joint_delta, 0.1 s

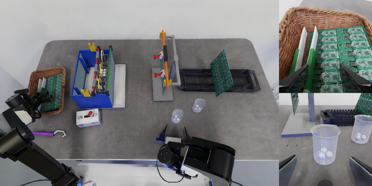R joints 66 112 15 65 72 31, 253 -141 49, 97 -14 -19, -14 -99 0, 78. L joints 42 111 55 22 30 11, 415 555 59, 84 9 -53, 19 -97 14, 45. Camera -7 5 870, 47 4 -88, 4 -100 -2

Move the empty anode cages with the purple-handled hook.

L503479504475502502501
